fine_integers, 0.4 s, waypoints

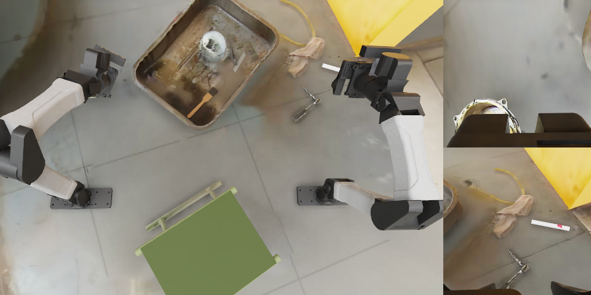R 331 -434 228, 74 -2 -68, -2 -100 0, 73. L 380 373 74, 55 15 -82, -29 -89 -36, 4. Camera -44 12 943, 24 -7 -97, -1 -100 7
33132,-43439,22807,28644,-278,12595,7298,37993,37319,7364,-27068,5644,-7710,439

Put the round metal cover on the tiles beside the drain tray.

33126,-43441,22792,28647,-280,12587,7298,38025,37141,2484,-27204,6293,-7382,0
